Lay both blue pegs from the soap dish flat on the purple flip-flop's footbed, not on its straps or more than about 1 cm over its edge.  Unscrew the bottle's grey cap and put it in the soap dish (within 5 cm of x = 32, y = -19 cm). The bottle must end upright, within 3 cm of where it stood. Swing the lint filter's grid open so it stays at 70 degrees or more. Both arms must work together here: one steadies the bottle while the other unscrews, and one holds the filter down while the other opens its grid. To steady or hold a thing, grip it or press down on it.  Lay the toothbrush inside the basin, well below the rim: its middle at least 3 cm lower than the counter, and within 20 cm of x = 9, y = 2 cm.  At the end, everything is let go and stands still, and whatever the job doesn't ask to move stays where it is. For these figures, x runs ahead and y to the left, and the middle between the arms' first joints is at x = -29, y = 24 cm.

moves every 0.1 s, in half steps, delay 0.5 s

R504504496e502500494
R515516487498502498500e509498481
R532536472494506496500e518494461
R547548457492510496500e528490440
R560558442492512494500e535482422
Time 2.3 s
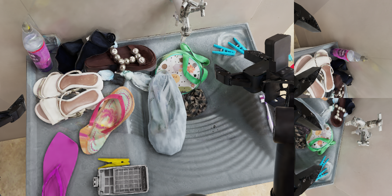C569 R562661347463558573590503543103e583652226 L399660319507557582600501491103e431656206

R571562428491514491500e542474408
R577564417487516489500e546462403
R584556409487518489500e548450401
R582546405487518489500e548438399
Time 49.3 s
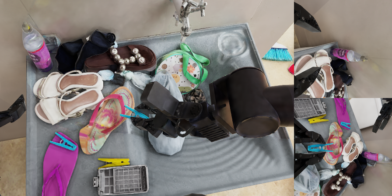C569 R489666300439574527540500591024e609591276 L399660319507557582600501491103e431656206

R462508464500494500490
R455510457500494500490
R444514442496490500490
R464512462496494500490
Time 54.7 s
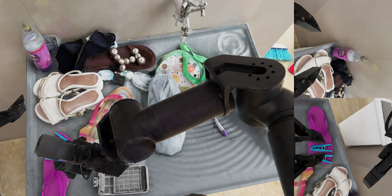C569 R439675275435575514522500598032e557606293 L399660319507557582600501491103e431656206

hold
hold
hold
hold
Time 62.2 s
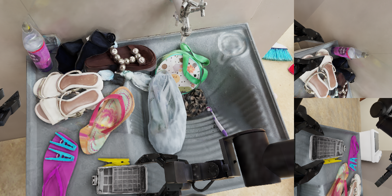C569 R491688258418557495495501600080e616603265 L401661318511558581598506482042e420652198

L534508476496520504500e442454460
L538504476496520504500e440448462
L546504473496520502500e440442466
L554504469496520498500e442436468
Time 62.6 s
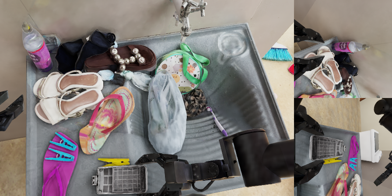C569 R491688258418557495495501600080e616603265 L406661315519558579595511469042e409646189

L558506466494520496500e442432474
L563508462490518493500e443428482
L567506460489516491500e444424490
L571504458489516487500e446422499
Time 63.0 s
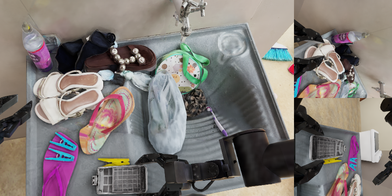C569 R491688258418557495495501600080e616603265 L414661312528559575590511458042e400637183

L573504456485514485500e450420505
L571508454481510485500e453420515
L571504454481508485500e458422523
L571506452477506483500e462424530
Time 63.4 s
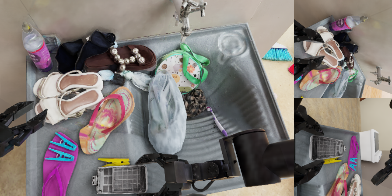C569 R491688258418557495495501600080e616603265 L429661304543560568584501445042e387621180

L569510452473502482500e467428540
L565514456471500484500e471432546
L563516454471498486500e477436553
L559520454469496488500e481442555
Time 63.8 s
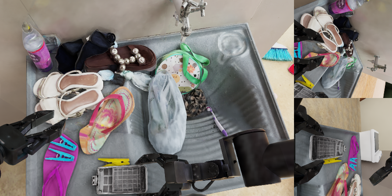C569 R491688258418557495495501600080e616603265 L444660296555561557579484442042e379607183

L557526451465494488500e486450561
L551528453463492490500e490456563
L547532449462492494500e496462564
L543534449462492496500e498468564
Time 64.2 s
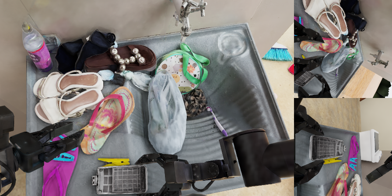C569 R491688258418557495495501600080e616603265 L456661289561563548577465447042e374595190

L537532452464492498500e502472564
L535534452466492500500e504480562
L531534446466494502500e508484559
L527532446466494504500e508490557
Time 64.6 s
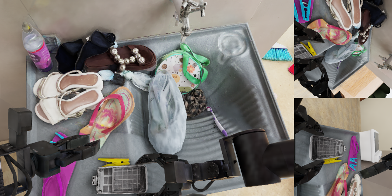C569 R491688258418557495495501600080e616603265 L466666280564568536577447464042e372586202

L523530451470494506500e511492551
L521528453474496504500e511496547
L517526455476498504500e510498539
L510522463480498505500e510500533
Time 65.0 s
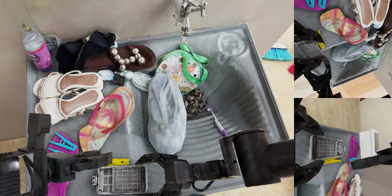C569 R491688258418557495495501600080e616603265 L473671271563575522578440483042e372581214

L508516470484498505500e508500527
L505514478488498503500e507500520
L505508486492498501500e503500512
L500504494e502500504
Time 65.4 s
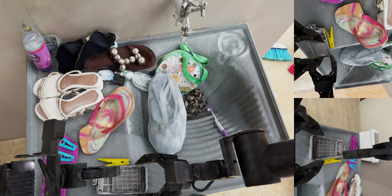C569 R491688258418557495495501600080e616603265 L477677261559580508581441499042e374580223

hold
hold
hold
hold
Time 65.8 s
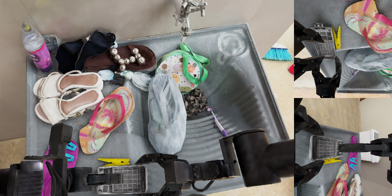C569 R491688258418557495495501600080e616603265 L478679258558582503582442504042e375580227

L498506500
L496512500500502500500
L496514500
L496516500
L498510498
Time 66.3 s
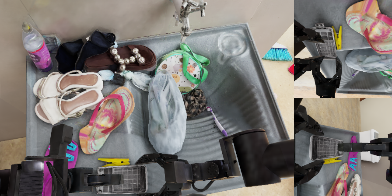C569 R491688258418557495495501600080e616603265 L478679258557582503582442504042e375580227

L498510500500502500500
L496512500
L496514500500504502500
L496514498
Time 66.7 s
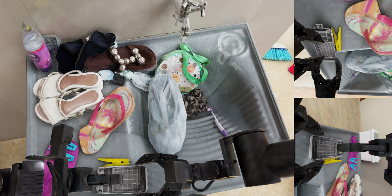C569 R491688258418557495495501600080e616603265 L478681258558582502582442503042e376580228

L498514500
L498514500
L498512500
L498512500
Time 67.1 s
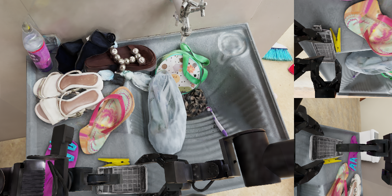C569 R491688258418557495495501600080e616603265 L477684258557582502582443502042e376581230

L498512500
L500512498
L498514498
L500500500
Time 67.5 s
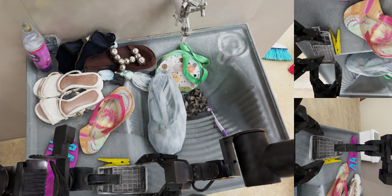C569 R491688258418557495495501600080e616603265 L477686258557582501582443501042e377581231

L500500500
hold
hold
hold
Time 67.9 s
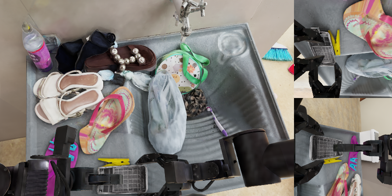C569 R491688258418557495495501600080e616603265 L477688258557582501582443501041e377582232

hold
L506500500
L514500499500502498500
L516492497
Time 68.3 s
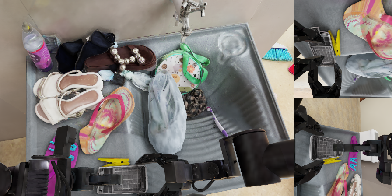C569 R491688258418557495495501600080e616603265 L477688258557582501582443502041e377582233

L514486499
L510476501500500494500
L510468501501500490500
L516456501501500486500
L520450499501500482500
L524450502501500480500
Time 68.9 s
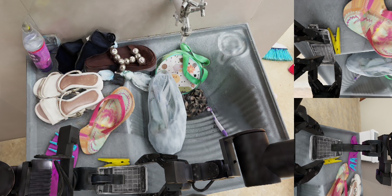C569 R491688258418557495495501600080e616603265 L479687258557582501582443501041e378582233

L528452504501498480500
L534454504501498480500
L538458502501500480500
L542468501501500486500
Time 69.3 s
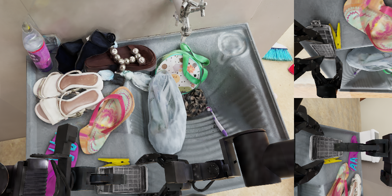C569 R491688258418557496495501600080e616603265 L482680258564577500577436501042e376581230

L546474499499500492500
L550482495
L548488495
L517488491
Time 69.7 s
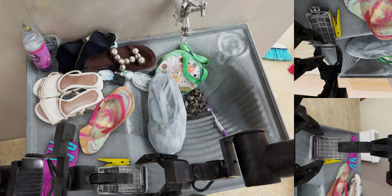C569 R491688258418557495495501600080e616603265 L488671258574567502567426500042e376581229

L487488491
L472490502
L480492507
L484492507
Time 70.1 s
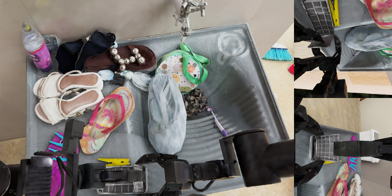C569 R491688258418557495495501600080e616603265 L497667259577564502564423501042e377581232

L484494503
L484494505
L486494503
L486494503
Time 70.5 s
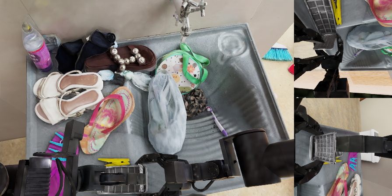C569 R491688258418557495495501600080e616603265 L494665258577564501564423501042e377580230

L486494503
L490496505
L494498504
hold
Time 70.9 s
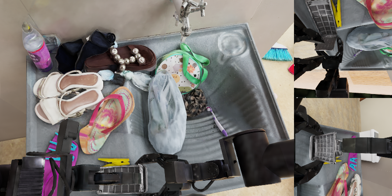C569 R491688258418557495495501600080e616603265 L492664258577564501564423501042e375580227

hold
hold
hold
R500500500500500500515 L481498515510496507500
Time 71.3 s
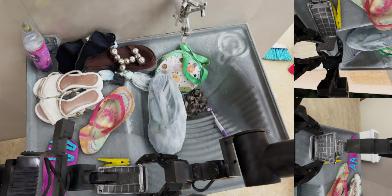C569 R491688258418557495495501600080e616603265 L490663258577564501564423501042e374579225

R500500500500500500515 L460496530517492511500
R512488501500500500513 L449488541521488513500
R526476502500500500506 L445486547523486515500
R524482504 L466486532517492509500
R526480504 L464488530517492509500
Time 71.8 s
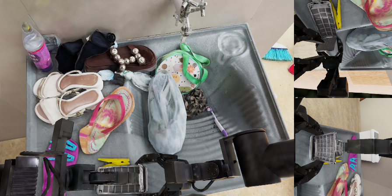C569 R491688258418557495495501600081e617603265 L488664259575566503566425499042e374580221

R534470500 L450492537521490515500
R528478504 L464490530515490509500
R528472508502502496500 L464486532515490509500
R532460508 L452488537521490515500
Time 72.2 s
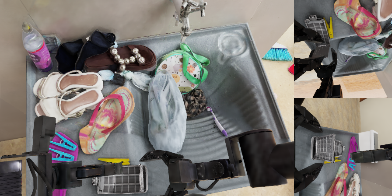C569 R494684259418557495495500600094e620600261 L478662267568571518573432494042e372583209

R523466511 L466488530517492511500
R510462525502500492500 L468490528515492509500
R504448530501498486500 L458492535519492513500
R496442532505498490500 L462492532515492511500
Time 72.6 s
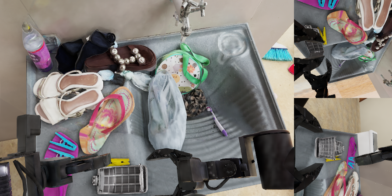C569 R500679258419558495494501600094e625595255 L470662272559575530580440491042e372587200

R494444536505498490460 L466490532515492509500
R494440538503498486460 L462492538519492511500
R491440540507498488463 L464492534517492511500
R489440543509500489479 L466494534515490511500
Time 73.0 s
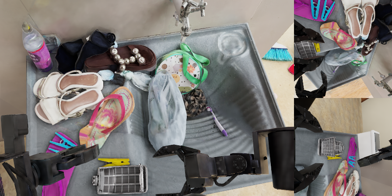C569 R503670262423563494494502600094e628590250 L460660280548575545586451489042e373591192

R493442548507502486493 L461494540519490513500
R491446548507500488500 L468498532515492511500
R493448554507502486500 L468500532515492511540
R494448558507504484500 L463500540517492513540
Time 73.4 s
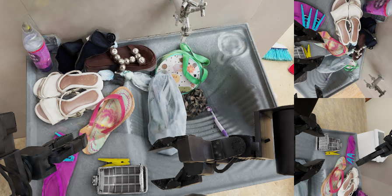C569 R502660267428569494493502600058e626585254 L453659287540573555590459488042e374593188

R492450556507504486500 L470502534513492511537
R494452558507506486500 L470502538515492511519
R494452562507508484500 L467502544517492513508
R492454558507508488500 L470506536513494513500
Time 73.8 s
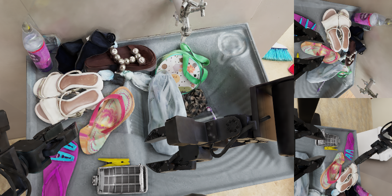C569 R501651274435576495495502600052e622579262 L445658295530568567595469489050e374594187

R494456558505508488500 L474506538513494513500
R496454560505510484500 L469506548517492515500
R494456558505508486500 L476510539513494513500
R494456556505508486500 L478514539511494513500
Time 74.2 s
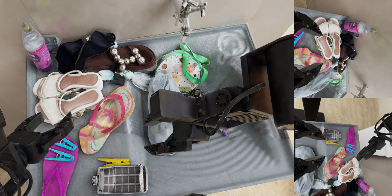C569 R500641284444583499499500600052e614571271 L437657304519561577597479493087e373592191

R496454558503510484500 L473510548515492515500
R493456554505508486500 L479514543513496515500
R495456554505508486500 L481516545513496513500
R496456556503508484500 L475510553515492513500
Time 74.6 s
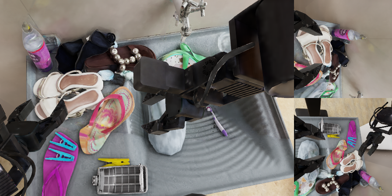C569 R500633295452588504504497600052e605562277 L431656313509552585599489497088e372587203

R495458552503508486500 L481512547513494513500
R497464548503508488500e452446493 L485512543513496513500
R499468542503508490500e459446487 L483510541513496511500
R501470540505508490500 L486510535511496509500
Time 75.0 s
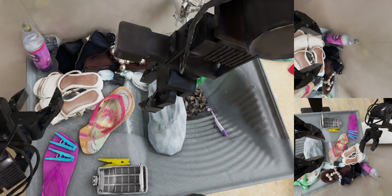C569 R499625305462592509510495599052e595553281 L424656324498541591600498503088e373584218

R502476532503506490500 L490508527508496506500
R501484522502504494500 L495506520504498504500
R499488516502504496500e481470487 L497502518506498504500
R503492514e483468483 L495502516506498504500
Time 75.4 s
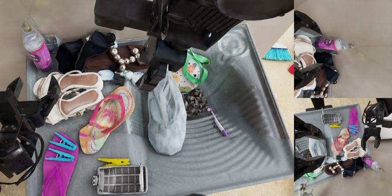C569 R498617314471595511514493599052e586545282 L419657333491531595599507508088e376586229

R505490516502502496500 L499504514504498502500
R505492514502502496500 L497502512504498502500
R501494510500502496500 L499502514504500502500
R501494512e483480489 L497502512504500502500
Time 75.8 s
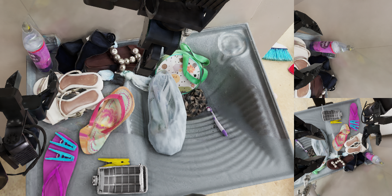C569 R497614318475596513516491598052e580539281 L416658338486525596599511511088e379588235

R501494512500504496500e483476487 L497500512504498502500
R505494510 L500502506
R504498504 L504500502
R504500502 L504500500
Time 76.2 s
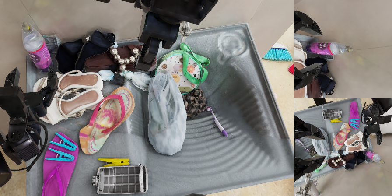C569 R498612321478596514517490598052e578535278 L415658341485522596598512513088e380590237

R504500502
R504500502
hold
hold
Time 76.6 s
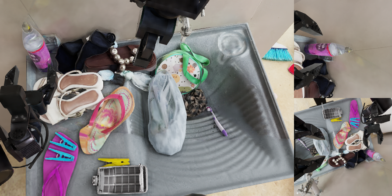C569 R497611322479597515518489598052e575533277 L414658342483520596598513514088e381591239

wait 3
L496510524
L493522548
L490524563
L490526565
L493516548
L493514546
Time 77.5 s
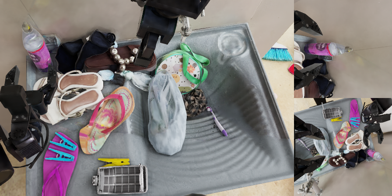C569 R498611322479597515518489598052e575533277 L414659344484521596598513514088e382592240

L490514558
L493510554
L496510538
L497508518500502502460
